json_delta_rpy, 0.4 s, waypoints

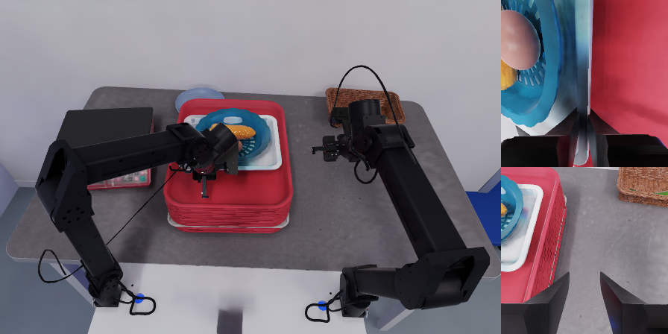R 306 -253 247, 64 9 -77, 13 -99 0, 37. L 308 90 147, 53 5 -85, -85 -5 -53, 6. Camera -273 -23 840, 65 -1 -76, 3 -100 4

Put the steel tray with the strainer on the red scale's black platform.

{"left": {"position": {"x": -0.5, "y": -0.2, "z": 27.0}, "rotation": {"roll": 0.1, "pitch": -3.7, "yaw": 0.0}, "grip": 0.00}}
